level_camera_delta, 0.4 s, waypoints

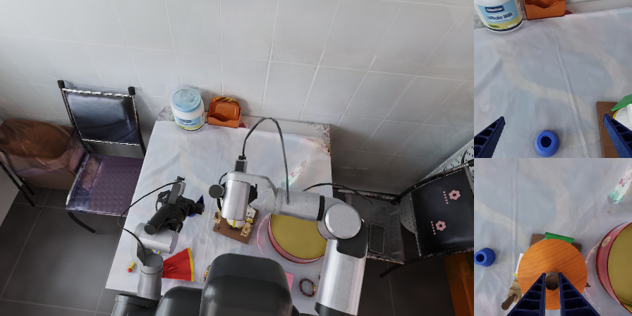R 33 971 409, 5 88 47, 99 0 -11, 15. L -158 1042 434, 24 57 79, 96 0 -29, 103. Camera 1264, 2 87 49, 100 -2 0

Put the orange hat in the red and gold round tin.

R501482499500501501493
